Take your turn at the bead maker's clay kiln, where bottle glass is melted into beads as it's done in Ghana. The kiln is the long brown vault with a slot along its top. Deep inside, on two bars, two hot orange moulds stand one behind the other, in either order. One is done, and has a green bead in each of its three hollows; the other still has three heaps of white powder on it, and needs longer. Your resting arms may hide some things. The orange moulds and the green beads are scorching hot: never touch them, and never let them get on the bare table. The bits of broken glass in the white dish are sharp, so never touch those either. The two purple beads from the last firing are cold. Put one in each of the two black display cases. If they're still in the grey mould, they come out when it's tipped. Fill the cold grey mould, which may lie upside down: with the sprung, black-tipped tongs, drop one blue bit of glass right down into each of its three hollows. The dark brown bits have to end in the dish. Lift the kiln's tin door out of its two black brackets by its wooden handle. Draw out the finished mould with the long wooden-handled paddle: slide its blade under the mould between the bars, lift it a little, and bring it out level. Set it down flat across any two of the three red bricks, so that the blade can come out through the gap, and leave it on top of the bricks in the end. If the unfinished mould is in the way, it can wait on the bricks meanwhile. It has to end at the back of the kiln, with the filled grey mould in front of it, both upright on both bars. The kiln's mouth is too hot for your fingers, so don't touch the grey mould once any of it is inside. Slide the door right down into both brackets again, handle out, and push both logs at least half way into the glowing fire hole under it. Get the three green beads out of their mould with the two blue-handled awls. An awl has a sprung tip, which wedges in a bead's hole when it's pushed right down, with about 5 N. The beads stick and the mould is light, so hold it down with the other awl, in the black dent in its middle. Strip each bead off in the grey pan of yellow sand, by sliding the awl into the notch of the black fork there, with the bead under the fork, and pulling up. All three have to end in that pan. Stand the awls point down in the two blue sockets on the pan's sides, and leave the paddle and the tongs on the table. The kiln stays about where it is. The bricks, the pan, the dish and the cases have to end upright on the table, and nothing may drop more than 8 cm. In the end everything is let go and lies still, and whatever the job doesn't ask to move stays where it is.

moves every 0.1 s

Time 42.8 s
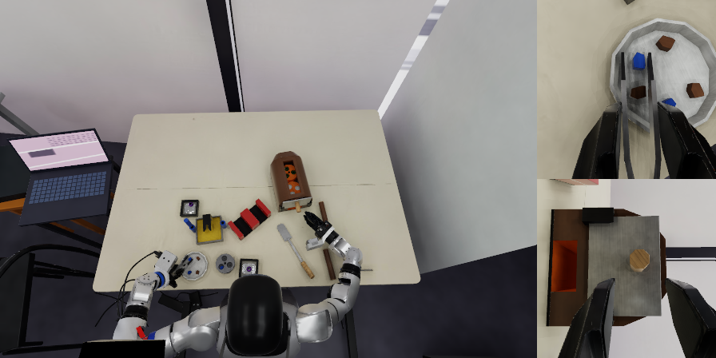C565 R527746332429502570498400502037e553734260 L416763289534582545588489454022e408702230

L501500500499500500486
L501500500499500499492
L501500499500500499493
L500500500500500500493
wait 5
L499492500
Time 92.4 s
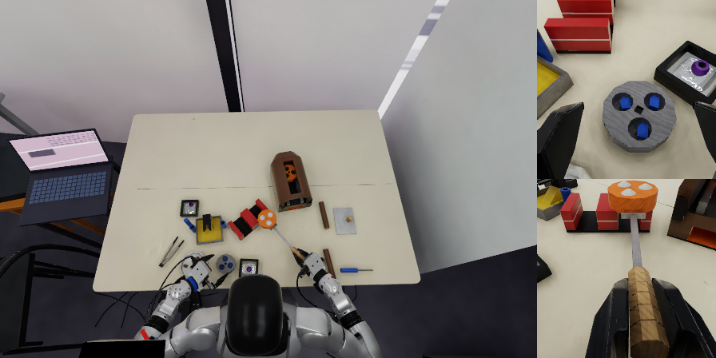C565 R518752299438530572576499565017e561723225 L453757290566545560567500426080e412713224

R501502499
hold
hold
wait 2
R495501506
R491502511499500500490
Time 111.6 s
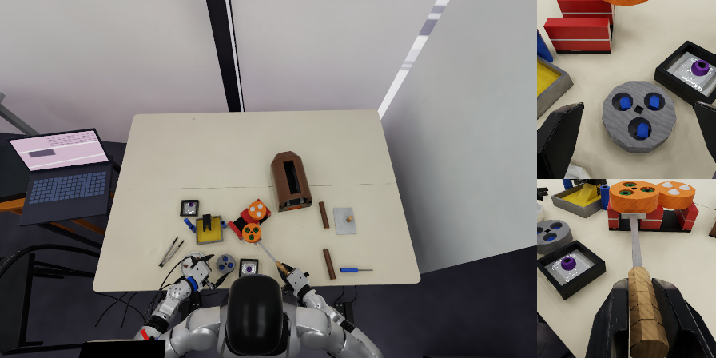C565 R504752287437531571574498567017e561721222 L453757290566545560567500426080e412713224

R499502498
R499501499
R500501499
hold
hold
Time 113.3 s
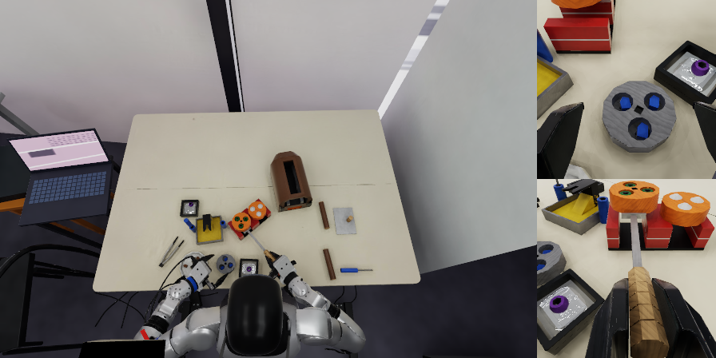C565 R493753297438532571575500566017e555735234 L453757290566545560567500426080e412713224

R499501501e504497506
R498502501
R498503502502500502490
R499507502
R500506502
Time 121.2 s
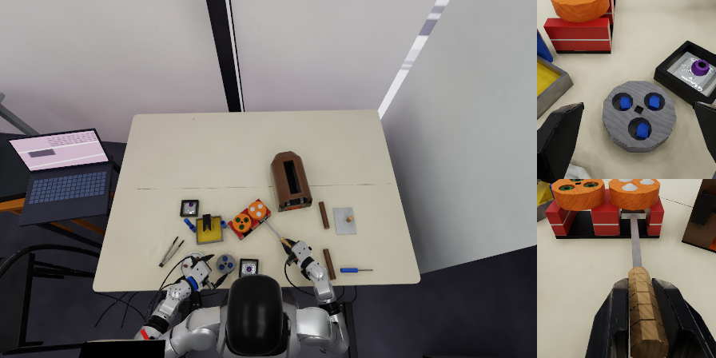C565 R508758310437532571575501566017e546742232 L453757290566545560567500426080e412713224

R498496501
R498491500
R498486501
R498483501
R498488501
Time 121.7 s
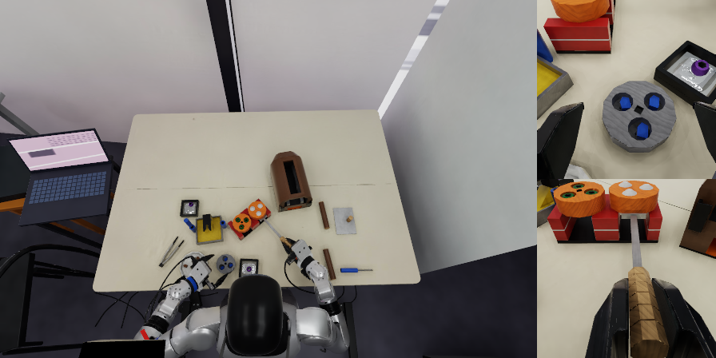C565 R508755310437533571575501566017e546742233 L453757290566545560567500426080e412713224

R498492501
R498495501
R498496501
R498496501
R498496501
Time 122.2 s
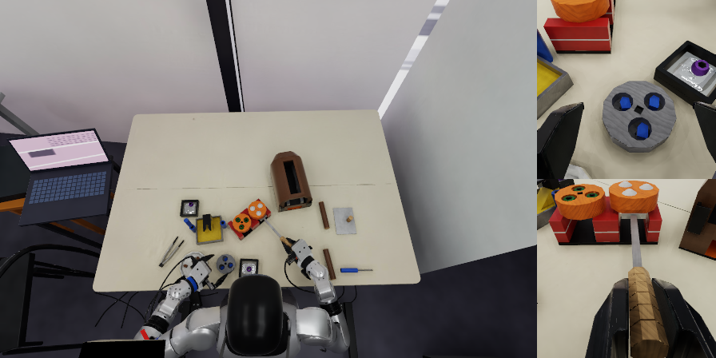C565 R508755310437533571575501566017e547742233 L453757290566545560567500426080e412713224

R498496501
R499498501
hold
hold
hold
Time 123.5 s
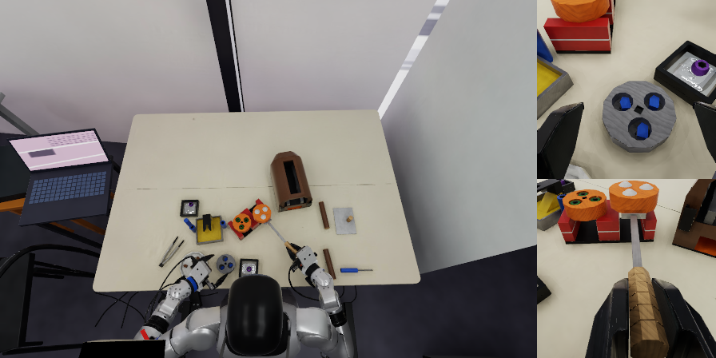C565 R513750303440532573577501563017e548738225 L453757290566545560567500426080e412713224

R512484481502503500490
R512484482502503500490
R512486482501503500490
R512486483502503501490e502480476
R512487483502504501490e501478476
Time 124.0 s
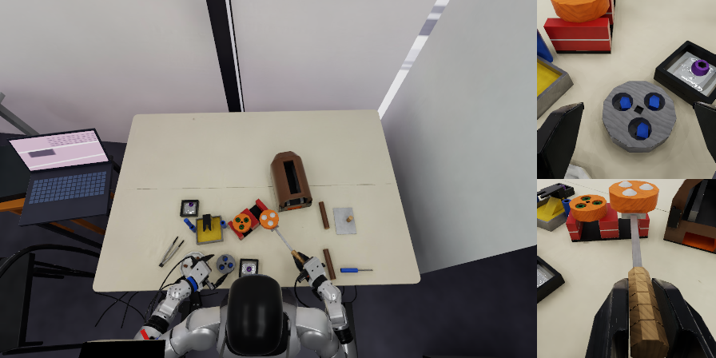C565 R518745294443531576580501560017e547732214 L453757290566545560567500426080e412713224

R515487485501505500490
R519487487501508500490
R522492493501510500490
R524496498500512499490
R522501507500512499490e502495498
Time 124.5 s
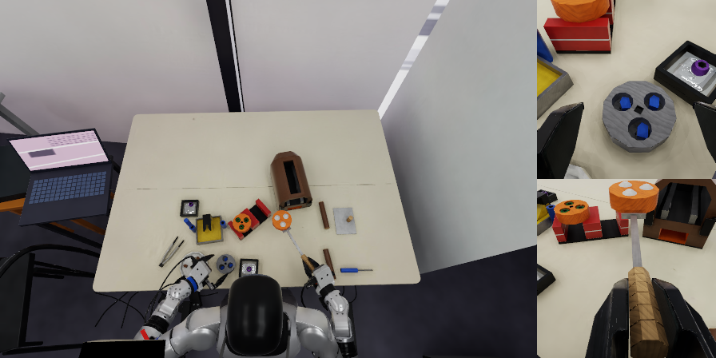C565 R526741291454530583587499549017e545726207 L453757290566545560567500426080e412713224

R520507510499512499490e506498503
R517509511498510500490
R512507508498507500490
R509507506498505500490
R508508506498505500490
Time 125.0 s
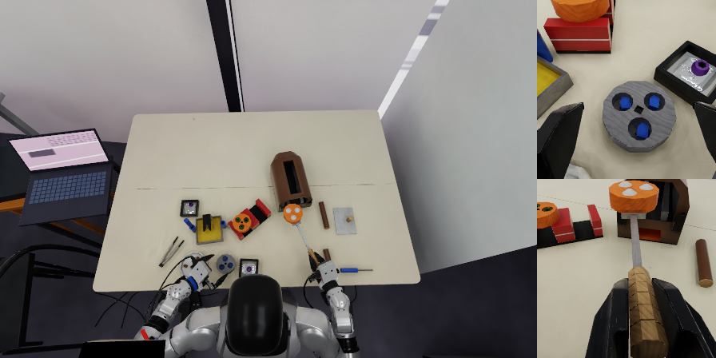C565 R531743296463530588592499539017e547727209 L453757290566545560567500426080e412713224

R507508506498505500490
R507508505498504500490e507498504
R507508505498504500490e507497504
R506506505499504500490
R505504505499504500490
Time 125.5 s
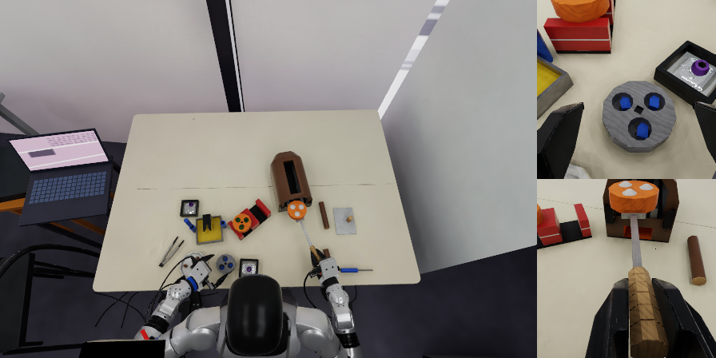C565 R533745298467530589594500535017e549727212 L453757290566545560567500426080e412713224

R504504502
R503504499
R503504498
R502503498
R502503498
R502502499
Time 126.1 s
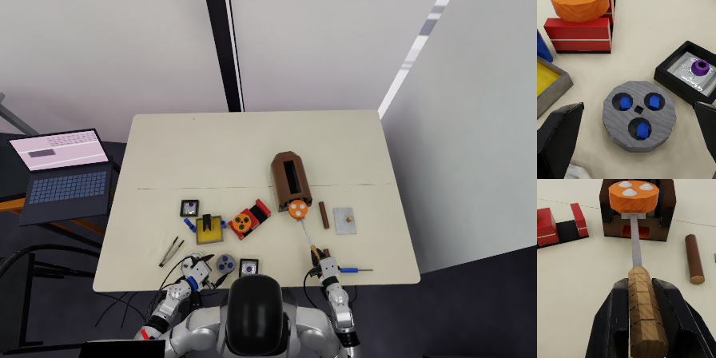C565 R534745299468531590594500533017e549728212 L453757290566545560567500426080e412713224

R502501499
hold
hold
hold
hold
R498501503500501500490
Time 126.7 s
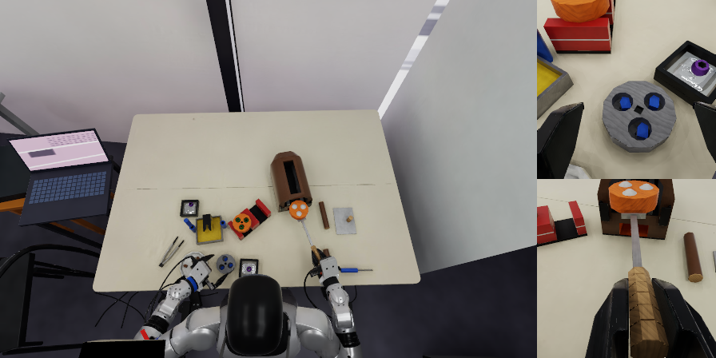C565 R534745299469531590595500533017e549728212 L453757290566545560567500426080e412713224

R497502505500503500490
R496504506499504500490
R496504504499503499490
R495503504499503499490
R494502505e504501507
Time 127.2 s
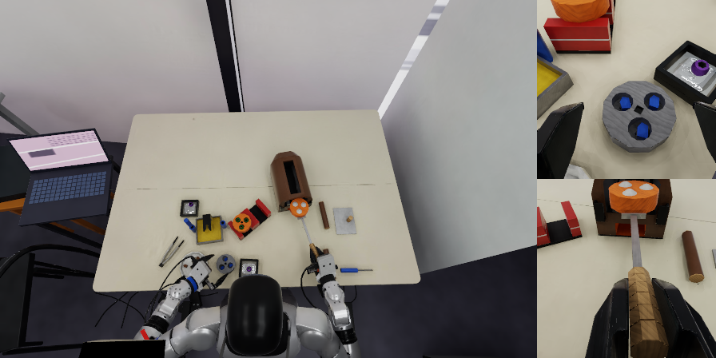C565 R533747301474532591596500528017e550730214 L453757290566545560567500426080e412713224

R493502506500503500490e505502508
R494502504
R494500505
R494500506500502500490
R493501507
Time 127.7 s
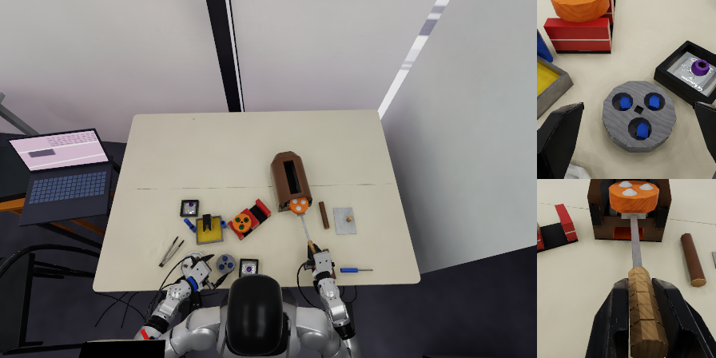C565 R532747304477532592597499524017e551731218 L453757290566545560567500426080e412713224

R492502505499502500490
R493501505
R493501506500502501490e504502510
R493500506e505502511
R492500506500502501490
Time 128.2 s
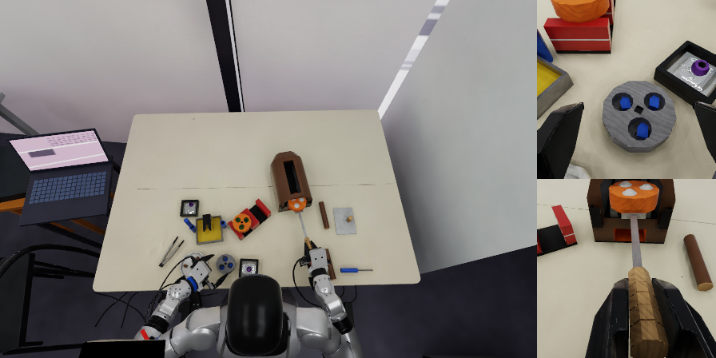C565 R529747307480533592598499521017e552733222 L453757290566545560567500426080e412713224

R495500505
R495501505
R495500506
R495500507
R496501507e505501511
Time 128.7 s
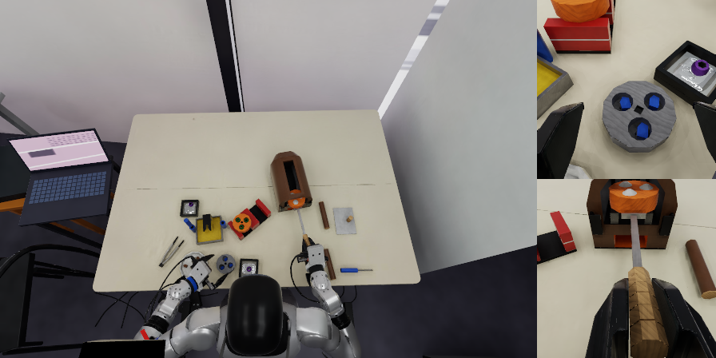C565 R528747310481532593598499520017e552735226 L453757290566545560567500426080e412713224

R497501506e505499510
R496501507
R496499508
R497499509
R497501508500501500490
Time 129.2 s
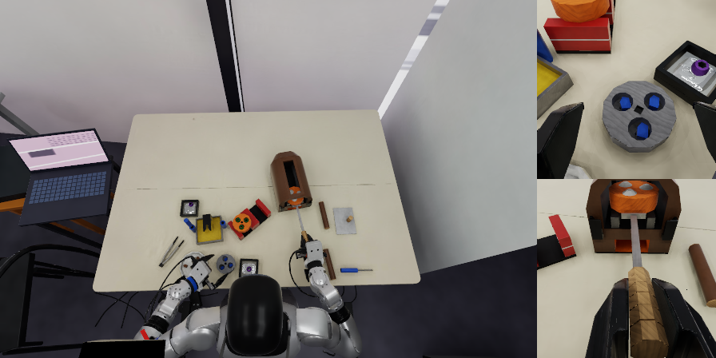C565 R527747313481532593598499520017e553736230 L453757290566545560567500426080e412713224

R497501508
R497501508e502500511
R498501509e504499511
R497500509
R497498509
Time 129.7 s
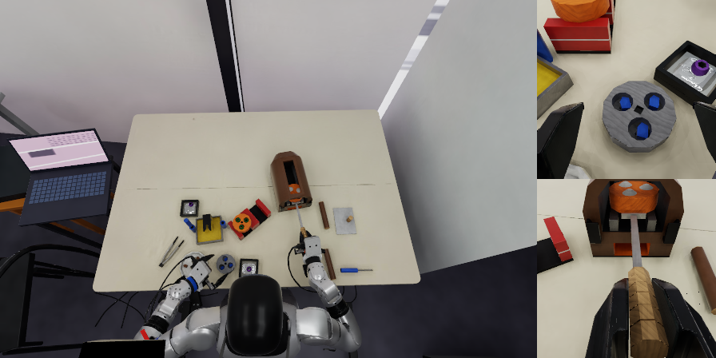C565 R526748316482533593598500519017e554737234 L453757290566545560567500426080e412713224

R498499509
R498500508
R499500505
R498500502
R499499501
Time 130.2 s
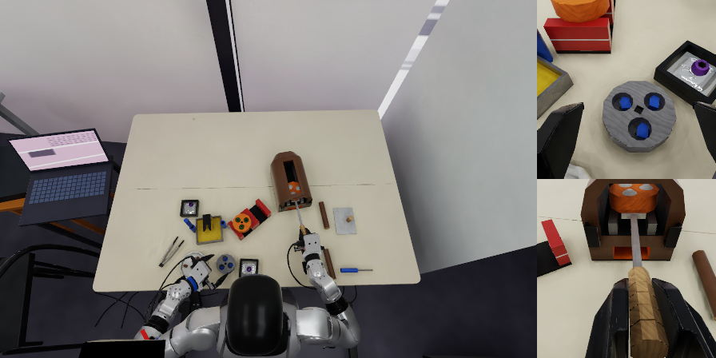C565 R526748318482533593598500519017e554737237 L453757290566545560567500426080e412713224

R499498502
R499498502
R499498502
hold
hold
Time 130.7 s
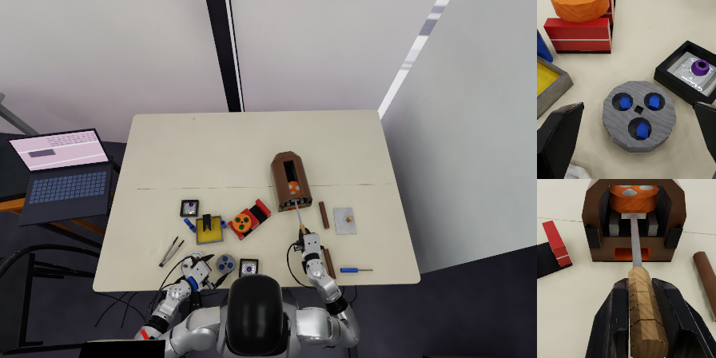C565 R526748318482533593598500519017e553737237 L453757290566545560567500426080e412713224

hold
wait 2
R499500508
R497500516
R496501521
R496503521
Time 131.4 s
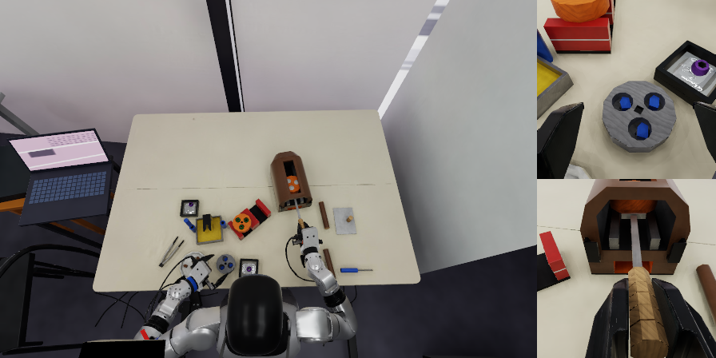C565 R524747325482531593598499520017e552738243 L453757290566545560567500426080e412713224

R497503522
R497503522499500500490
R497502522
R497502521
R498501514
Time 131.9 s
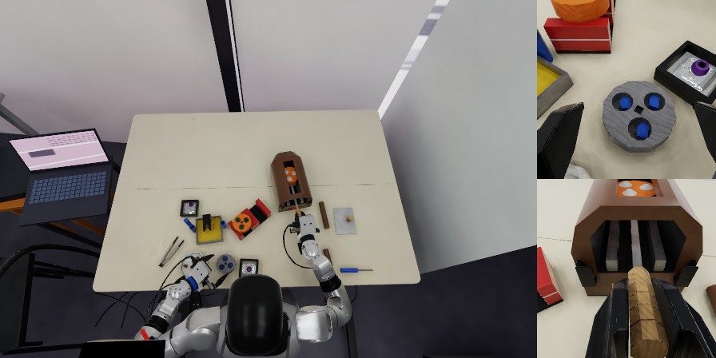C565 R523747334482532593598500519017e550739253 L453757290566545560567500426080e412713224

R499501511
R499500511501500500490
R500499509
R501499505
R500499503
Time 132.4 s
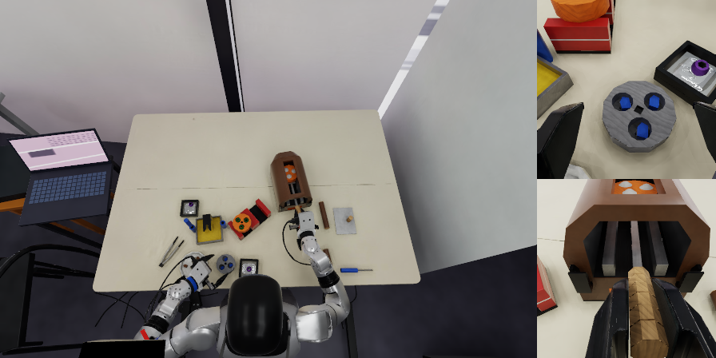C565 R523749337482533593598500519017e549739255 L453757290566545560567500426080e412713224

R500501502
R500503502
R500504502
R500505501
R501506500
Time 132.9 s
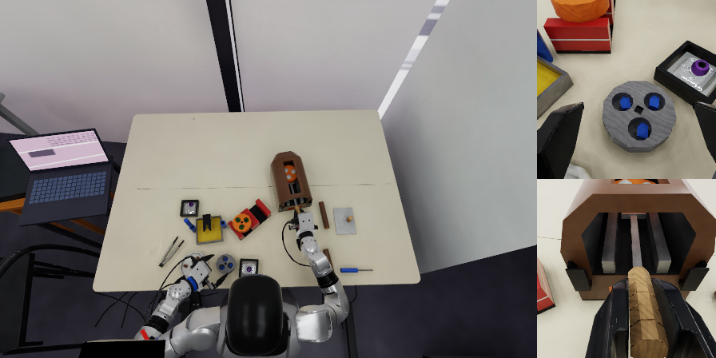C565 R523751337482532593598500519017e548740255 L453757290566545560567500426080e412713224

R500504500
hold
hold
hold
hold
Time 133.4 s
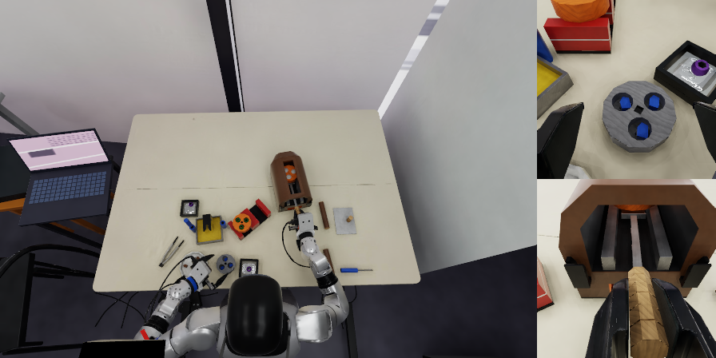C565 R522752337482532593598500519017e548740253 L453757290566545560567500426080e412713224

R503500491 L504507502
R505500481 L509515504
R506497474 L509521505
R505495474 L508524503
R505494474 L507524503
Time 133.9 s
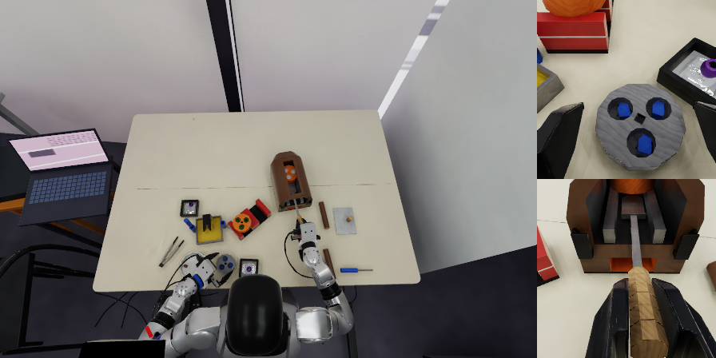C565 R524753328482533593598499519017e551740245 L457762293567543560567500426080e413719226

R504494474 L507524503
R504494474 L504516500
R504494475 L501509498
R505494476503498501490 L500504498
R506494476503497501490 L500502499
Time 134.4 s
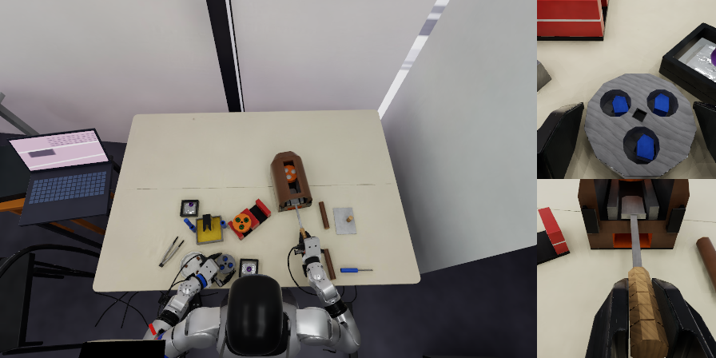C565 R527753315481532593598501520017e553736232 L458767293567545560567499426080e415724227

R509494477503495500490 L501501499499500501477
R510494478503493500490 L501500500500500500477
R513495481503492500490 L501500500500501500487
R514495483502492501490 L501500500500501500489
R516496485502492500490 L500500500500500500489
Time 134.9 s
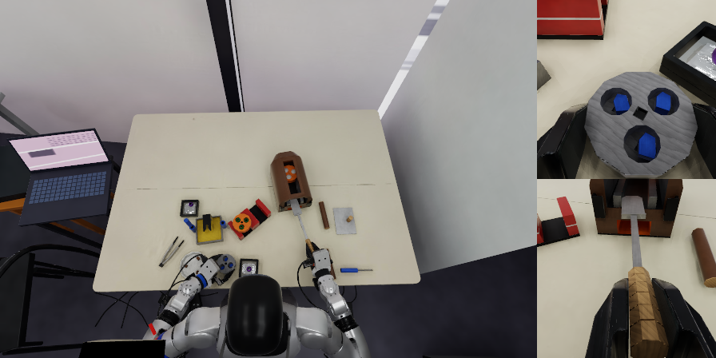C565 R532752306471531591595501530017e556728221 L458767293566545560567499426068e414724228

R515497487501493500490 L500500500500500500489
R512497491501495500490
R510498493
R508499492
R508500492498499500490
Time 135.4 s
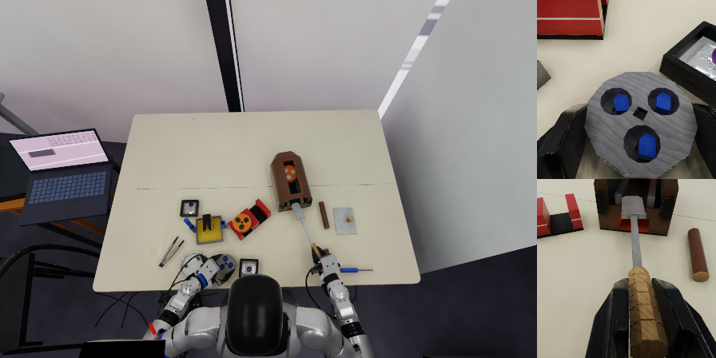C565 R535751302466529589593499536017e557723217 L458767293566545560567499426068e414724228

R507500492
R508500493
R508501492
R507501493
R505501495
